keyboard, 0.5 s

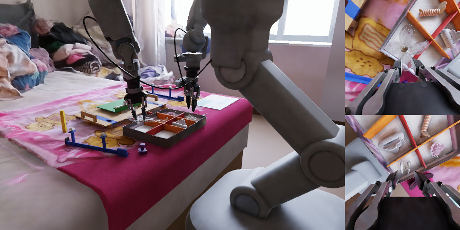R 84 386 1195, 0 100 -1, -42 0 91, 45. L -133 394 1053, 13 99 5, 98 -13 14, 24. Camera 466, 0 33 94, 100 0 0

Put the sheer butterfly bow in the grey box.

L> x6
